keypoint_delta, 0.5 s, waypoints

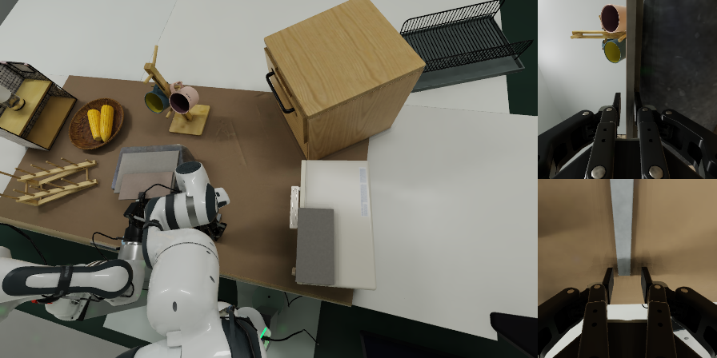R -346 902 115, -10 90 -43, 97 -1 -25, 34. L -569 791 246, 1 0 100, 0 100 0, 18. Camera 921, -14 93 34, 99 15 0

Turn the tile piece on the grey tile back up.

R494475489506506515497507517 L500472500499482500500518500
